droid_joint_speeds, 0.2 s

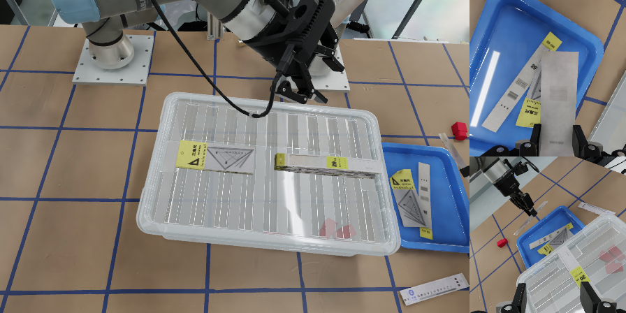R joints 114 -74 77 -123 -48 -12, 511 196 453, 5 76 -65, 76 -45 -46, 56. L joints -47 -111 -84 -88 77 25, 548 627 206, -1 -31 -95, 33 -90 29, 34. Camera 870 7 830, -49 6 -87, 2 100 6

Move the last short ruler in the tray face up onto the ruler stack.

[0.05, 0.05, 0.06, -0.28, 0.14, 1.78, 0.36, 0.04, 0.09, 0.33, -1.46, -0.66, -1.07, 0.73]
